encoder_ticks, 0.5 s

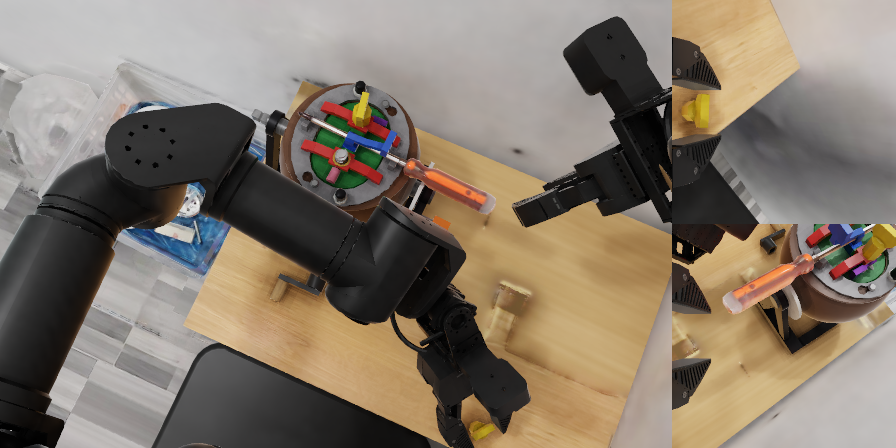R joints -146 -19 150 -89 -112 50 44, 467 -142 237, -7 24 -97, 82 -55 -19, 43. L joints 98 170 76 -100 52 26 -34, 208 -225 44, -39 -58 -71, -83 56 0, 43. Camera 211 -4 884, 21 9 -97, 42 -91 0
382,1832,3755,1031,770,2621,2554,43,3161,3977,2909,908,2642,2342,1660,43

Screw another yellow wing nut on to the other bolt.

382,1832,3755,1031,770,2621,2554,44,3165,3977,2908,912,2639,2339,1660,0
